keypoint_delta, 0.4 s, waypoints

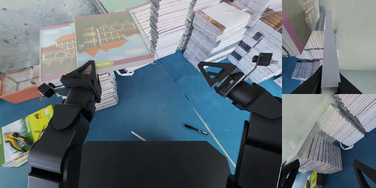R 200 296 250, -56 16 81, 61 74 28, 99. L -139 272 245, 6 3 100, 3 -100 3, 18. Base. Camera 784, 0 87 49, 100 0 0

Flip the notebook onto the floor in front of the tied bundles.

R500500500 L558534539527521497528486498 B500500500
